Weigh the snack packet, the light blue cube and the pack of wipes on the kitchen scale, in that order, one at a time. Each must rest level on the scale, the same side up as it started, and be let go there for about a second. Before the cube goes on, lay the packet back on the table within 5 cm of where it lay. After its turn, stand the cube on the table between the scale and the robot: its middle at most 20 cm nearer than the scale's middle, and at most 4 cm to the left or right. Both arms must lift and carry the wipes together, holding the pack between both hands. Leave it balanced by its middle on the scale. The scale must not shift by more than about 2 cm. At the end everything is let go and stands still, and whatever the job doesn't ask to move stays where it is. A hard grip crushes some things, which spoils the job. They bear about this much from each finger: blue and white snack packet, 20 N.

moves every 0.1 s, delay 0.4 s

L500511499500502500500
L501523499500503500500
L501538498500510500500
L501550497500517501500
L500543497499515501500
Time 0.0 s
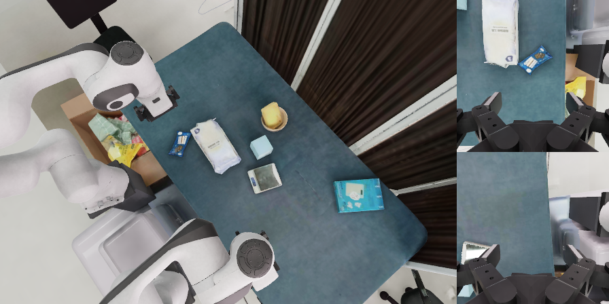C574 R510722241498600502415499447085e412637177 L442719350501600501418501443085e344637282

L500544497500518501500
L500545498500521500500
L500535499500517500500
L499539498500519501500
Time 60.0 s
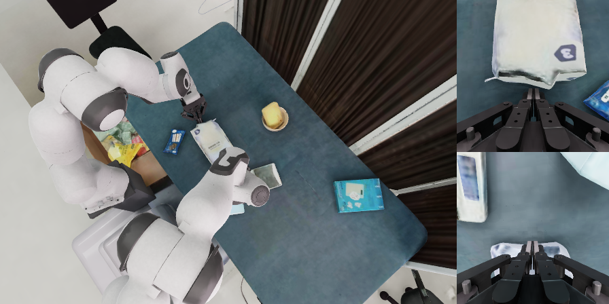C574 R502791315474587542415500447001e471646240 L467791372526587458415500447001e414645332

R492498513 L506499486
R492496512 L505497486
R492494512500502503499 L505495486
R492490512500502503499 L505490485
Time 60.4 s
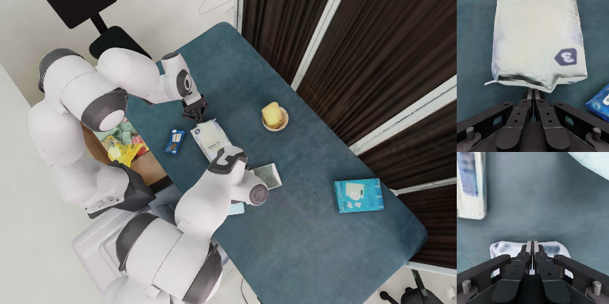C574 R501791316474587542416501446001e471646240 L468791371526587458415500447001e414645332

R492485512500502503499 L505486485
R492477512 L505477485
R492469511 L504470485
R491462510 L503462483
R489458507 L501458480497501502499
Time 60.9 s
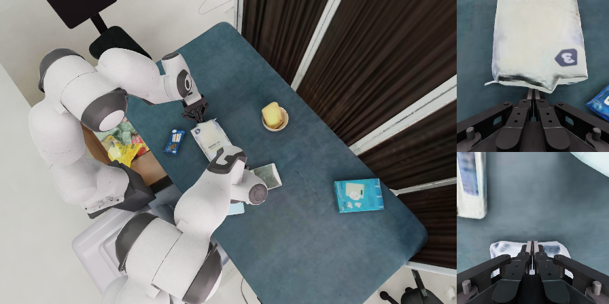C574 R501791316475587542415501447001e470646240 L468791371527587459415501447001e414645331

R486459504499499503499 L498458477496501502499
R484461502499499504499 L497459475495501502499
R483469500499499505499 L496467473495501502499
R483475500499499505499 L496473473495501503499
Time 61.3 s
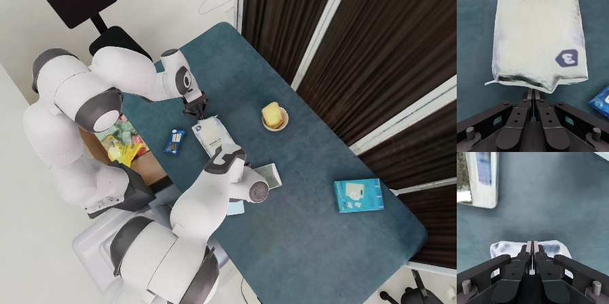C574 R503785318477587543415503448001e468644237 L470785374528588461416503447001e411643330

R486485499498499505499 L496483475495501503499
R489492498498499505499 L497490478495501503499
R491497498498499505499 L498495481496501503499
R492499498498499505499 L498496482496501503499
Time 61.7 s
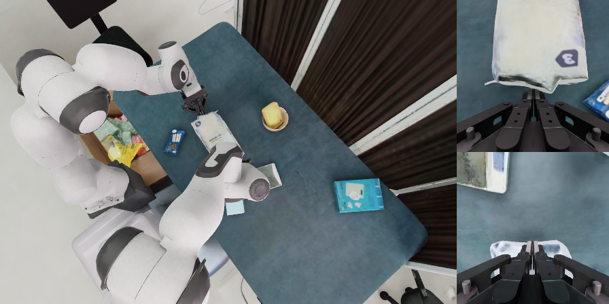C574 R503776319478587544414504448001e465640233 L470777375529587461415504447001e406639327

R492498499498499504499 L498496482496501503499
R492498499498498504499 L498496483496501503499
R492498499498498504499 L498496483496501503499
R492498499498498504499 L498496483496501503499
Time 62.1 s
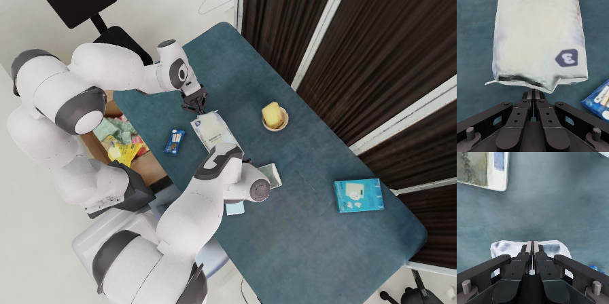C574 R503774319477587544414504448001e464639231 L470775374529587461415504447001e404638327

R492498500498499504499 L498496484497501503499
R492498502498499503499 L499496487498501502499
R493497503 L500496489
R492497504 L500496490
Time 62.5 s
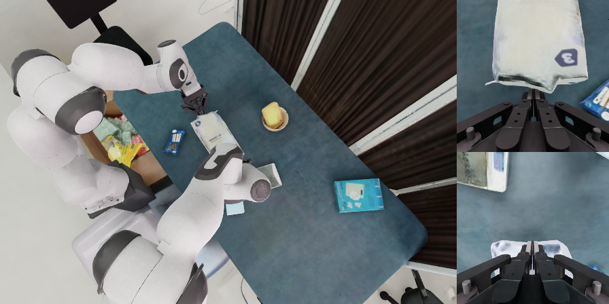C574 R503775318477587544415503448001e464639231 L470775373529587460415503447001e404638327

R492497505 L500496491
R492497505 L500496491
R492497505 L500495491
R492497505 L500495491
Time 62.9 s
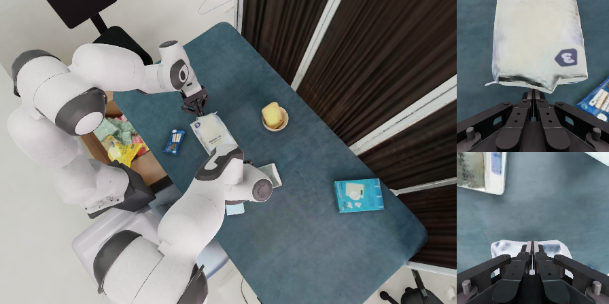C574 R503775317475587543415502447001e464639231 L469775372527587459415501447001e405638326

R493497505 L500495491
R493497505 L501495491
R493497505 L501495491
R493497505 L501495491
R493497505 L501495491
R488487508 L501485485
R483477511 L502475479
R491466506 L510464474
R499457500 L519456469
R511462492501500503499 L531463461497500499499
R519472486501500503499 L539473455497500499499
R515483488501500503499 L536485458497501500499
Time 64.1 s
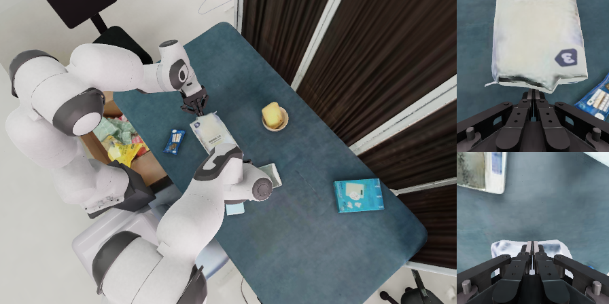C574 R503773317475588542415501447001e464638230 L469773372526588459415500447001e403637325

R517491488501500503499 L539493458497501500499
R518494489501499503499 L543496461
R513494494501498503499 L540497468
R518494494502497502499 L546498468
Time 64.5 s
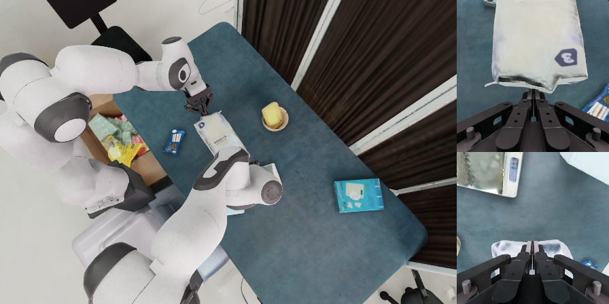C574 R511765313476588542415502448001e462635224 L476764367526588460415501447001e399635321

R522493494502497502499 L551499469
R519494497502496502499 L548500473499499497499
R523495496502496503499 L552501471499498497499
R525497495502496503499 L554502471499498498499
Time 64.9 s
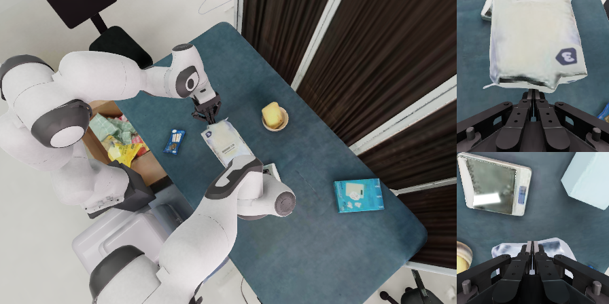C574 R519764305477588542413500450001e464635222 L483763358524588458414499449001e400634319

R521498499502496503499 L549503474499498498499
R523499498502497503499 L552503473499498498499
R526500496502497503499 L555503472499498497499
R521500499502496503499 L551502475500498497499
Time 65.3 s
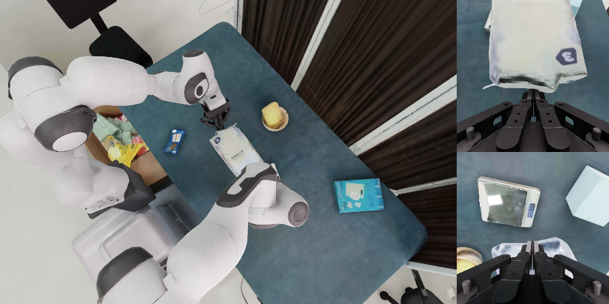C574 R528763298477588542413501450001e466635220 L492762351524587457414498449001e403635318

R524500497502496503499 L554502473500498497499
R526500495501496503499 L556502472500498497499
R521500498501496503499 L552502475499497497499
R523507497502496503499 L553509474499497497499
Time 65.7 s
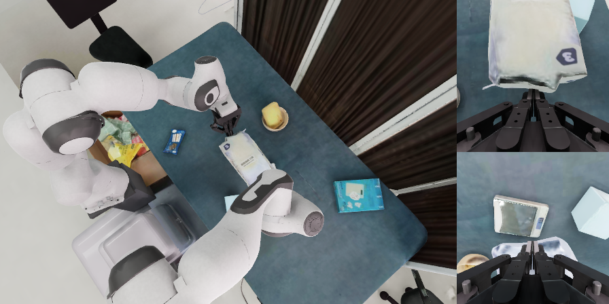C574 R538763292477588542413501451001e470636220 L502762345523587457414498449001e408637317

R524514497502496503499 L555515474499497497499
R517515501502496503499 L548515478499497496499
R510527505502496503499 L541527484499497496499
R502537509502496503499 L533537489500497496499
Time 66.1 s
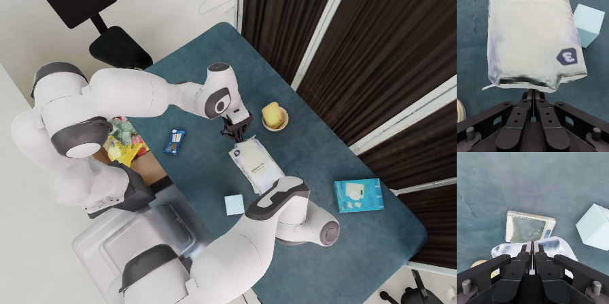C574 R548763286477588542413501451001e474638220 L511762339522588457414497450001e413640316

R497536513502496503499 L527535494500497496499
R495541515503497503499 L525538497500498496499
R496541516503498502499 L524537499500499495499
R497537517504499501499 L524533500500499494499
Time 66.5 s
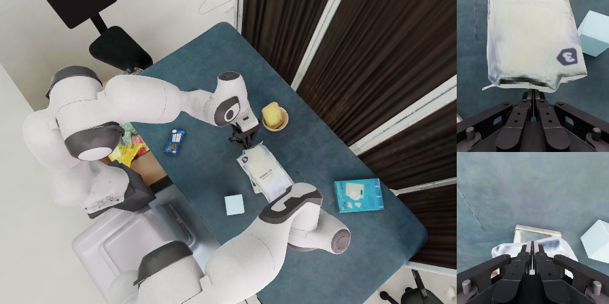C574 R555767281477588541413501450001e479641222 L518767334522587457414497449001e419643316

R498534516504499501499 L523529501500499494499
R498529516504499501499 L523525501500499494499
R498521516504499501499 L522517501500499494499
R500513513504499500499 L521508504500499494499
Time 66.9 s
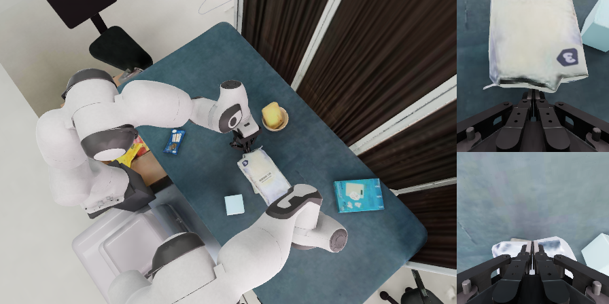C574 R555778280475588540414499449001e484646226 L518779333521588457414495449001e425648318

R501506510504500500499 L518502507500499494499
R503501508504500500499 L517497509500499493499
R503500505504500500499 L514496510500499494499
R504500502504500500499 L512496512500499494499
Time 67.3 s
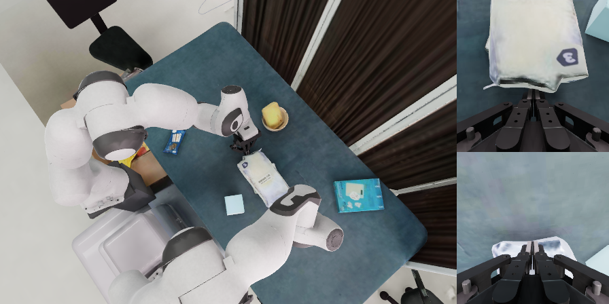C574 R555786280474588540415498448001e488650228 L519787333520588457414495449001e429652319

R505499500504500501499 L509495513500499494499
R506498497504500501499 L507495515500499495499
R505498497504499501499 L506495515500499495499
R505499498503499500499 L506495514500499495499
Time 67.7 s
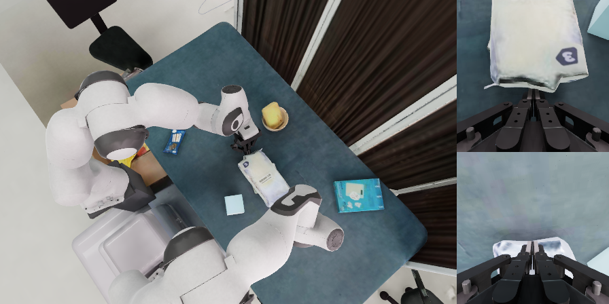C574 R555786281474588540414498448001e489650228 L519786334521588457414496449001e429652319

R504500498 L506495513500499495499
R504501498 L506496513500499495499
R504501498 L506496513500499495499
R504501497 L505496513500499495499
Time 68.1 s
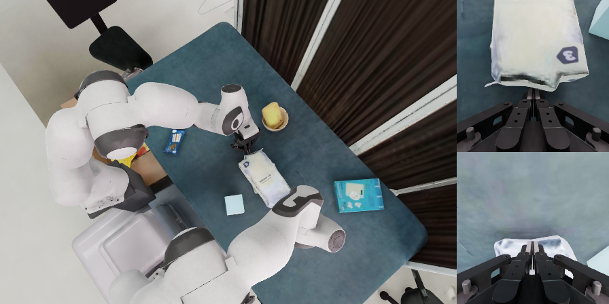C574 R556785280474587541415498448001e489650228 L520786334522588457414496449001e429652320

R504501498 L504497512501499496499
R503501498 L503499509
R502502499 L501501505
R501502500 L501502502
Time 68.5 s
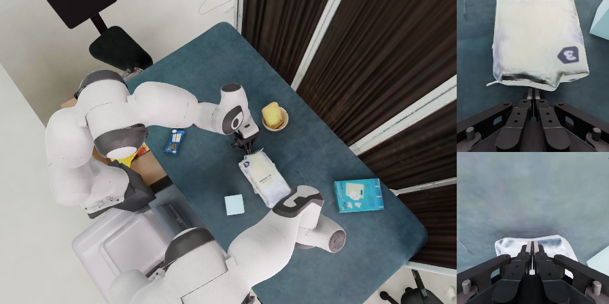C574 R556785280474587541415499448001e489650228 L520785335523587457414497448001e429652320

R500502501 L500502500
R500502501 L500503500
R500502500 L499503500
R501502500 L498503500
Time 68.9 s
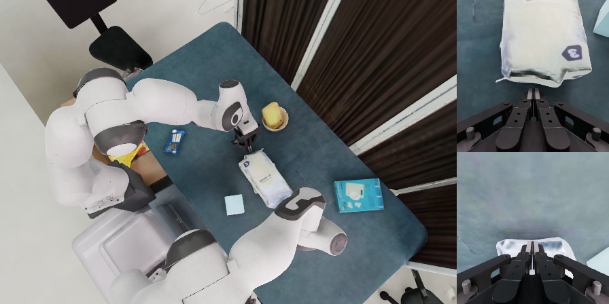C574 R557784280474587542415500448001e490650227 L521784338526586457415500448001e428652321

R501502500 L498503500
L498503500
L498502500
L499502500
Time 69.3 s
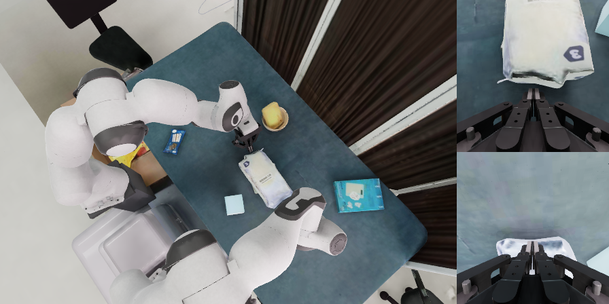C574 R557785280473586543415500447001e490650227 L522784338527586457415501448001e428652321

hold
hold
hold
R498492495 L495493501
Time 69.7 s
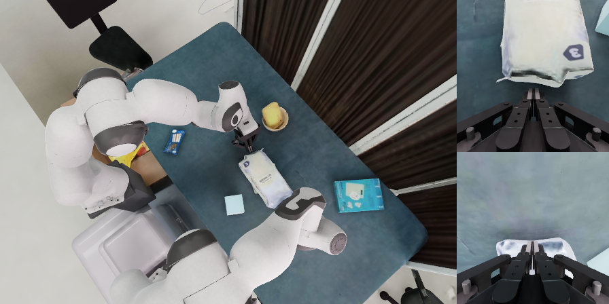C574 R557785280473587543415500447001e490650227 L521784338527587458415500448001e428652321

R497484491 L491485502
R499468487 L488469506
R502452484 L486453509
R504442482499500500540 L486442512499501501540
R506438480498501501540 L485437512499501502540
R504447482498501501540 L485446510498501503540
R502459485497501501540 L485457507498501504540
R498476488497500502540 L485474503498501504540
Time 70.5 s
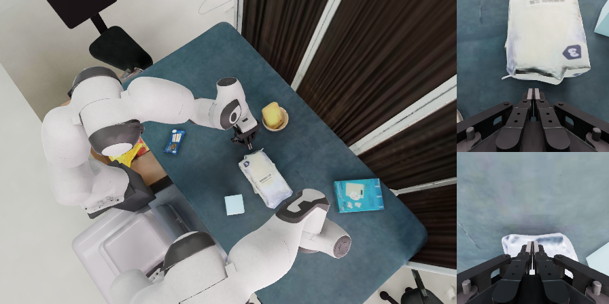C574 R559779279474586544415501447003e488648225 L521779340528587459415503447003e425649321

R496488490496500502540 L486486500498501505540
R495496492496500502540 L487494499499501505540
R495498492496501502539 L488496498499500505536
R495498492496501502531 L489496499499500504527
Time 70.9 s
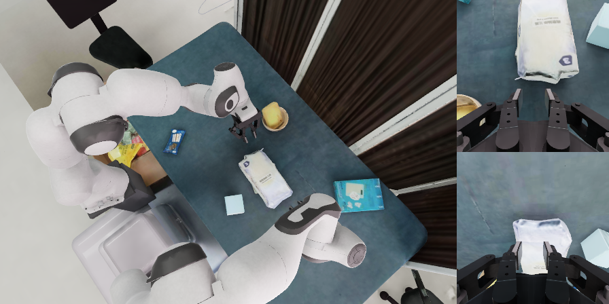C574 R562764276475585546415503448033e483643220 L521764344530586459415504447036e419644319

R495498492496501502522 L490495499499500504517
R496497493497500501514 L491494499499501503508
R497496495498500500506 L493494500
R497496497 L496496500
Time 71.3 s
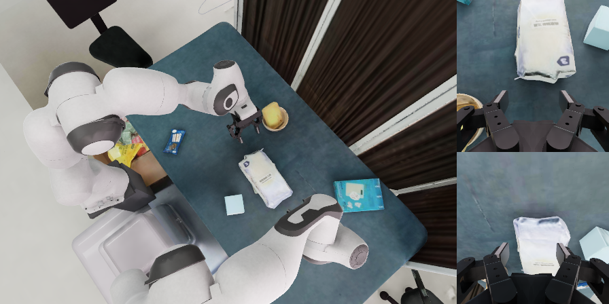C574 R562763275474586545415502448071e483642219 L520763344528586458415503447076e417643319

R497497499 L498498500
R497499499
R497500499
R497501499 L501502499
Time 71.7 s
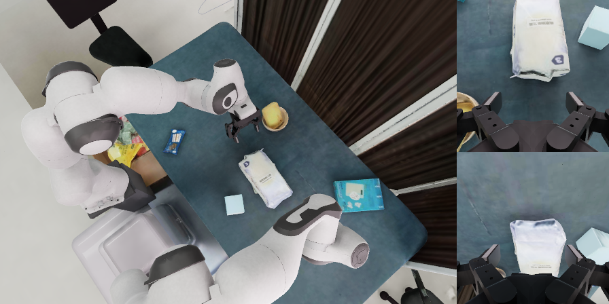C574 R562763274474587543415500448085e482642219 L518762344526587458415500448085e416642319

R498501500 L502501500
L502501500
L502501500
L502501500
